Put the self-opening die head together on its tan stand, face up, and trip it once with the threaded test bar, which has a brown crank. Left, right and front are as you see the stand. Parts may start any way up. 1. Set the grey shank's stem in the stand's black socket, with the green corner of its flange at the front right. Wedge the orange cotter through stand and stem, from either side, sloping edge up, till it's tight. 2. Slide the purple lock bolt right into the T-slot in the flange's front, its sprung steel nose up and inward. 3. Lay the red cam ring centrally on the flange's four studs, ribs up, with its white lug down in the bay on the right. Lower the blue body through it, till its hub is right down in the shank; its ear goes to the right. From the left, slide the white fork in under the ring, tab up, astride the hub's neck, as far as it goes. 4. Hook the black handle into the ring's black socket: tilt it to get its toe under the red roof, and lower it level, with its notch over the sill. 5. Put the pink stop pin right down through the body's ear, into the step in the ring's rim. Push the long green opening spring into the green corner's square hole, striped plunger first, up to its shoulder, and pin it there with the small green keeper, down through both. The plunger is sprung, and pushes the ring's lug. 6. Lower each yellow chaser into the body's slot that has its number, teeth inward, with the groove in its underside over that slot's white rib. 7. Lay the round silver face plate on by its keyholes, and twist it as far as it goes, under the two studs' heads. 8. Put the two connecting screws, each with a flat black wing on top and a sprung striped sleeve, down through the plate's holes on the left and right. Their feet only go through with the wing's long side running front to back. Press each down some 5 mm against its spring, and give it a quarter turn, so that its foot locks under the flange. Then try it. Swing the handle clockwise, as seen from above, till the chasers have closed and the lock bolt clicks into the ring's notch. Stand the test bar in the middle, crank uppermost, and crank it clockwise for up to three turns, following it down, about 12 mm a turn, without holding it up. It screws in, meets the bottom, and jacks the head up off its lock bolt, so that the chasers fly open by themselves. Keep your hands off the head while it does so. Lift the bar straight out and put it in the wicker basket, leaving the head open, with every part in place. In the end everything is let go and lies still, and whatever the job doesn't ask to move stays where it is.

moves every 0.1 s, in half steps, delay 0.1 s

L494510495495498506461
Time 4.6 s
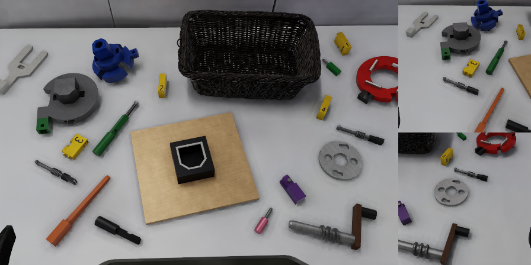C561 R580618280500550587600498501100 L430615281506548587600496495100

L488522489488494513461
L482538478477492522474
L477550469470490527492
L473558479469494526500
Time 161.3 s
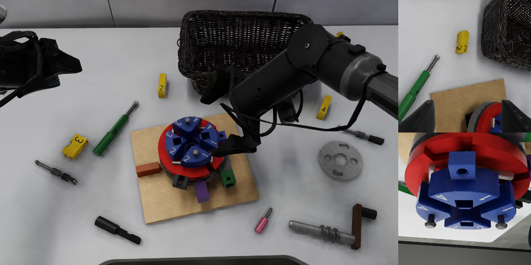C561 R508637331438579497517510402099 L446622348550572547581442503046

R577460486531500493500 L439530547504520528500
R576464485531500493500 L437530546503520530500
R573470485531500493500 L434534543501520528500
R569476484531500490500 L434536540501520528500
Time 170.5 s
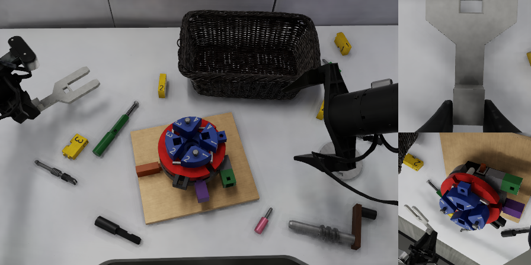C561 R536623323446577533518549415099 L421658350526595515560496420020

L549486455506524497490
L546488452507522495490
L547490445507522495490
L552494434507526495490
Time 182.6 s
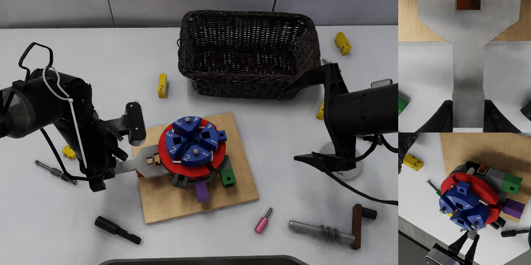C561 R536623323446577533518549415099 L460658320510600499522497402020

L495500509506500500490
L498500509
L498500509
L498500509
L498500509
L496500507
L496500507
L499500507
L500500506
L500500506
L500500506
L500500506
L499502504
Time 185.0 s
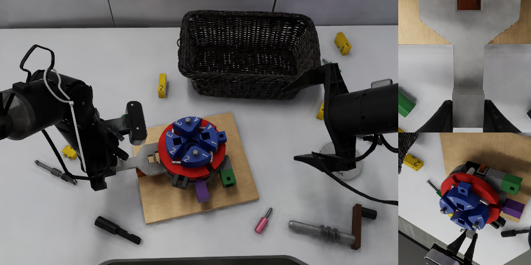C561 R536623323446577533518549415099 L462658321510599502521500402020

L517500502
L511500499
L508502500
L507502501
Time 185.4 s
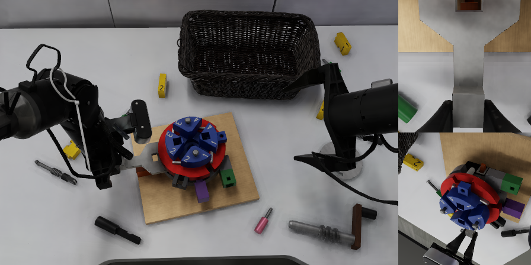C561 R536623323446577533518549415099 L463658322510599502522500402020

L506502500
L507502498
L507502498
L506502500
L506502500
L506502500
L506502500
L506502500
L504500498
L503502497
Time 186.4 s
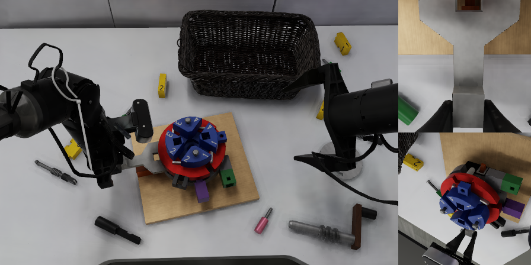C561 R536623323446577533518549415099 L464658322510599502521500402020

hold
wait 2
L511500499
L521500500
L530500503
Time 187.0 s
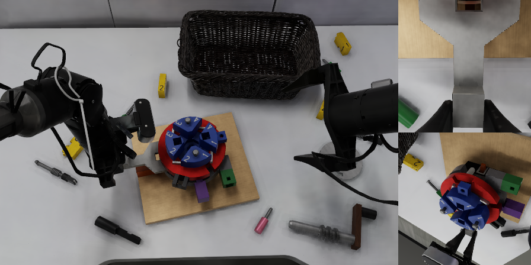C561 R536623323446577533518549415099 L465658322510599502522500402020

L533500505
L531500504
L527500503
L520500502
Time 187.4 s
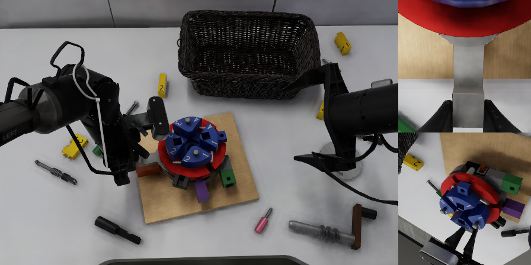C561 R536623323446577533518549415099 L471658323510599502522500402020

L517500502
L514500502
L510500501
L511500502
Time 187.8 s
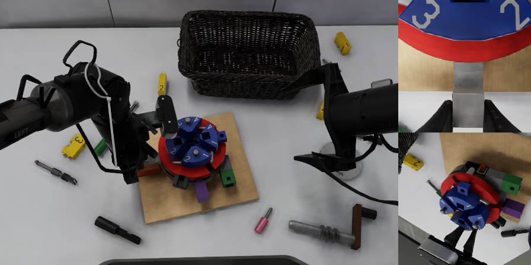C561 R536623323446577533518549415099 L474658324510599502522500402020

L513500501500500500490
L513500501
L511502499
L510502501
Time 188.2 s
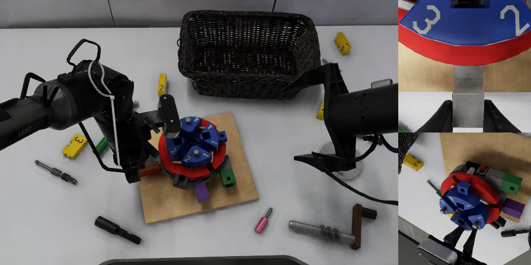C561 R536623323446577533518549415099 L474657324509600502522500403020

L510502501
L510502501
L510502501
L510502501
L510502501
L510502501
L510502501
L510502501
L510502501
L510502501
L510502501
L510502501
L514502502
L519502503
L519502503
L517502502
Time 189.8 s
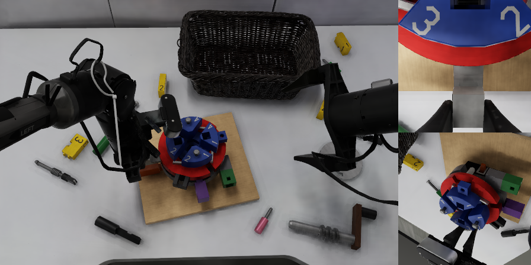C561 R536623323446577533518549415099 L474657324507600501522499402020

L511502502503500494490
L506502503504502493490
L506502503504502493490
L506502503503500494490
L506500503
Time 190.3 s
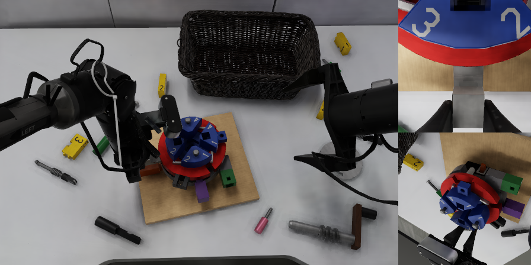C561 R536623323446577533518549415099 L474657324508600501522499402020

L506500503
L506500503
L506500503
L506500503
L506500503
L506500503
L506500503
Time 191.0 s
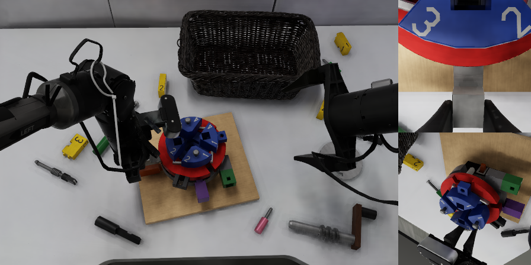C561 R536623323446577533518549415099 L474658324508600501522499402020

L506500503
L506498503
L506500503
L506500503
R498500490507494495500 L506500503503500497527
R493500481512490489500 L506500503503500497527
R493500469523482483500 L504486501503500497522
R492498464529478480500 L487476494497500503505
R495496461534476477500 L477458487494504503500
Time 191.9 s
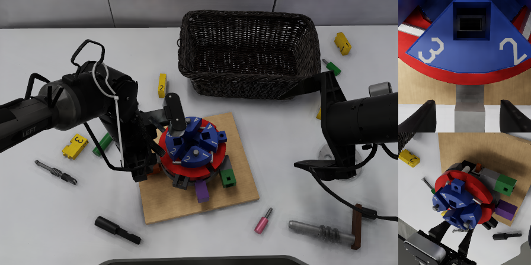C561 R535623319448578536528555421099 L477657326512599504522501403045

R497492462537474477500 L471440482494508503500
R497490465540474480500 L459458465494522500500
R495488466542474481500 L448484453493534499500
R494486468543472482500 L439512442491542498500
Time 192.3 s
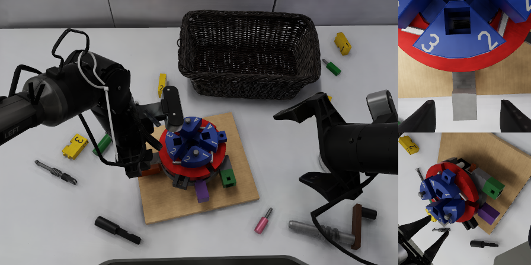C561 R534623312451575544545565439099 L475650322516599502512500401045

R494484468543472485500 L437526435491546498500
R494482471542474487500 L440530432494548495500
R493480472542474489500 L443530432498548493500
R493482478536476492500 L447526436498544493500
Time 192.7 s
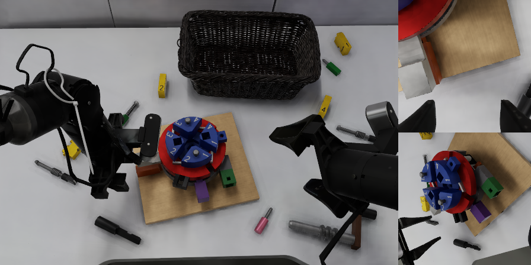C561 R533620306449568553560572466099 L467655311521598495483498401045

R495484482529482494500 L455522443498538493500
R494486486522486496500 L462518452498530496500
R495488490518488498500 L465514458498524496500
R495490493514492499500 L470512462499518499500
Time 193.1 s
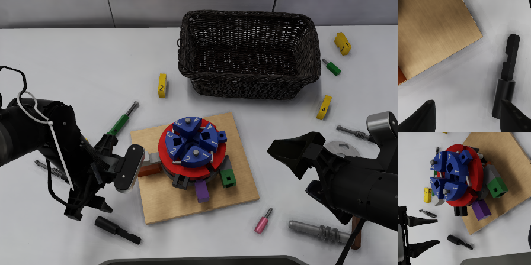C561 R533619303446563556564574478099 L464658306524597493468501405045

R495490493511492499500 L473510465497516500500
R496492496511494499500 L474510469497514500500
R497492497508496500500 L477506474496510502500
R497494500506496500500 L477506474494508500500
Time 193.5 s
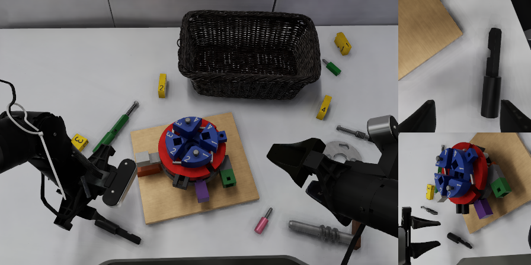C561 R532618302445561557565574483099 L462659303525596492461503408045

R499494501 L477506471494508500500
R499494501 L476508470496510499500
R499494501 L477506471496508502500
R499494501 L482504478496506502500
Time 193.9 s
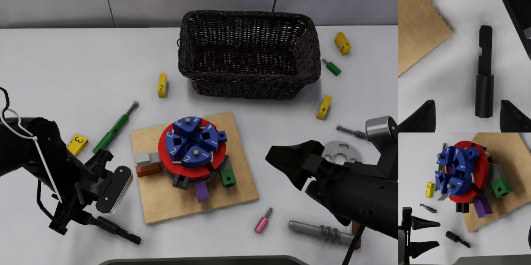C561 R532618302444561556566574485099 L461660301526596492456504410045

R499494501 L484502482494502503500
R499494501 L484502482494500503500
R500494503 L484502482494500503500
R500494503 L484500482494500503500
